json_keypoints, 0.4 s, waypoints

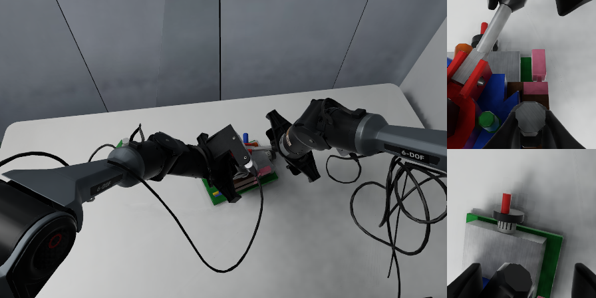R 369 -140 122, 36 1 -93, -85 -41 -33, 59. L 341 -31 120, 20 -67 -72, -96 -29 0, 17. Camera 10 48 710, 55 -8 -83, -14 -99 0
{"right": {"points": [325.3, -140.3, 233.4, 402.3, -123.5, 134.8, 335.7, -155.9, 108.5]}, "left": {"points": [316.5, 48.9, 205.8, 323.1, -36.6, 120.0, 358.4, -26.1, 120.1]}}

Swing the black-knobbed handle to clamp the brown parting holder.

{"right": {"points": [317.9, -138.4, 228.9, 390.8, -123.0, 127.2, 324.5, -156.2, 104.3]}, "left": {"points": [317.3, 49.1, 204.9, 331.8, -33.1, 118.1, 350.9, -27.3, 118.1]}}
